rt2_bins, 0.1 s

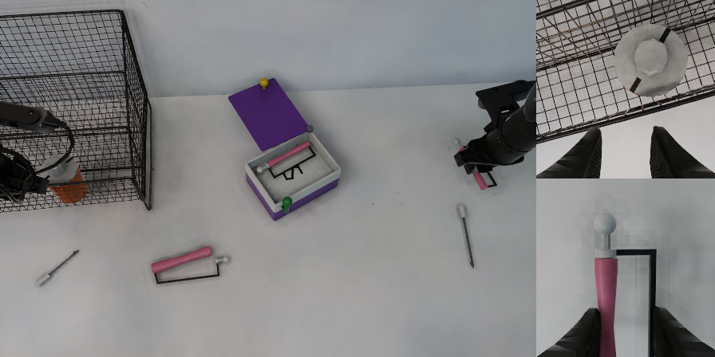R 439 -389 44, 20 6 -98, 24 -97 -1, 28. L 378 321 168, 38 -3 -92, -27 -96 -8, 25. Camera 10 -6 783, 49 -3 -87, -6 -100 0

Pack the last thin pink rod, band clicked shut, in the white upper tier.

0 131 139 129 126 126 145 211 114 132 112 129 136 110 195
